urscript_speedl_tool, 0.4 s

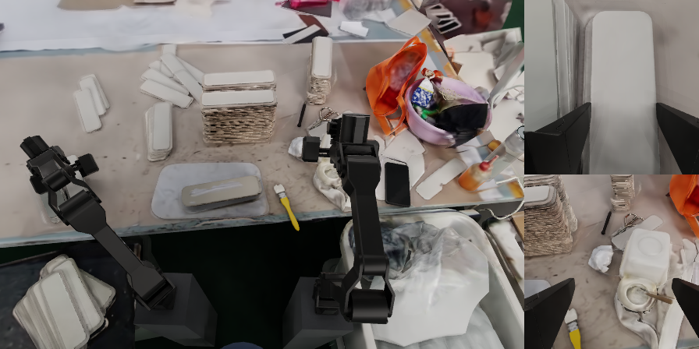R 205 679 528, 1 65 76, 100 3 -3, 86. L -629 919 571, -26 88 41, 86 1 52, 55. Camera 947, 1 84 54, 100 -2 0

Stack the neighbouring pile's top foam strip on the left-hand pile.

speedl(in_tool([0.000, 0.000, 0.000, 0.00, 0.00, 0.00]), a=5) # right
rq_move(0) # right
speedl(in_tool([0.045, -0.099, -0.046, 0.06, 0.00, -0.11]), a=5) # left
rq_move(100) # left
